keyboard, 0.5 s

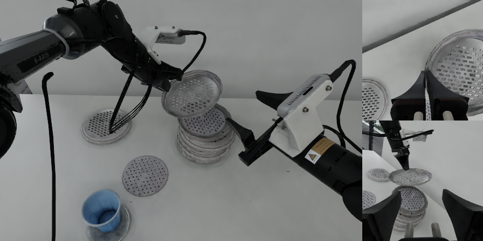R 137 278 304, -53 14 84, 73 -42 53, 75. L -33 326 441, 44 83 35, 84 -24 -49, 2. Camera 496, 2 71 70, 100 -3 0

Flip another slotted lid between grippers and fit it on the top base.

R> k20 e5 j30 L> d27 r10 s1 i1 e3 l2 x2
